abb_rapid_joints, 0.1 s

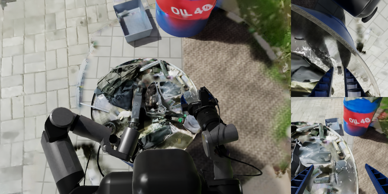R joints -5 -17 -4 -140 161 -81 95, 433 -219 141, 80 13 -59, 15 -99 -1, 102. L joints -86 47 -98 -134 -115 -70 -55, 197 89 13, 0 0 -100, -56 83 0, 20. Camera 74 14 1201, 32 0 -95, -3 -100 -1
T_ROB_R: MoveAbsJ [-4.7,-17.1,-3.6,-140.1,161.4,-81.5,95.0], vmax, fine, tool0;
T_ROB_R: g_MoveTo 102.2;
T_ROB_L: MoveAbsJ [-85.8,47.0,-98.0,-134.0,-115.4,-70.5,-54.9], vmax, fine, tool0;
T_ROB_L: g_MoveTo 19.9;

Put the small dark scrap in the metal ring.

T_ROB_L: MoveAbsJ [-85.7,46.9,-98.1,-134.0,-115.7,-70.5,-55.2], vmax, fine, tool0;
T_ROB_L: g_MoveTo 10.1;
